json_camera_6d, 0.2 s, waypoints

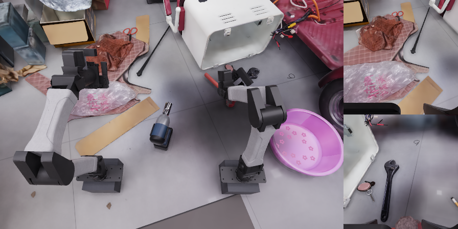R 344 -142 1046, 68 -29 68, 53 83 -18, 74. L -310 -135 815, 2 -36 93, 100 2 -2, 74. Camera 1013, 1 -46 -89
{"right": {"position": [0.344, -0.142, 1.046], "rotation": [0.506, -0.485, -0.713, 0.532, 0.826, -0.184], "gripper": 0.074}, "left": {"position": [-0.310, -0.135, 0.815], "rotation": [0.015, -0.934, -0.356, 1.000, 0.022, -0.017], "gripper": 0.074}}

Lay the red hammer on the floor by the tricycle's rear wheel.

{"right": {"position": [0.342, -0.103, 1.042], "rotation": [0.313, -0.693, -0.649, 0.810, 0.552, -0.199], "gripper": 0.074}, "left": {"position": [-0.310, -0.135, 0.815], "rotation": [0.015, -0.935, -0.355, 1.000, 0.023, -0.017], "gripper": 0.074}}
